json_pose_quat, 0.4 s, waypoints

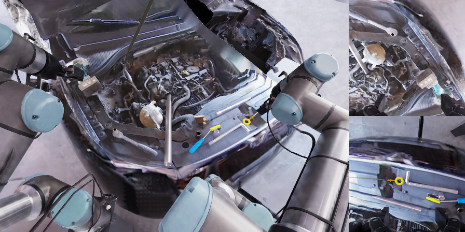R 417 -368 298, 32 3 -95, -67 71 -20, 75. L 372 363 425, 50 1 -86, -2 100 0, 88. Camera -101 -27 925, 57 3 -82, 8 -100 2
{"right": {"position": [0.417, -0.368, 0.298], "rotation": [0.158, -0.376, 0.912, -0.046], "gripper": 0.075}, "left": {"position": [0.372, 0.363, 0.425], "rotation": [0.261, -0.011, 0.965, 0.001], "gripper": 0.088}}

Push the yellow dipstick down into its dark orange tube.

{"right": {"position": [0.458, -0.377, 0.205], "rotation": [0.080, -0.640, 0.760, -0.081]}}
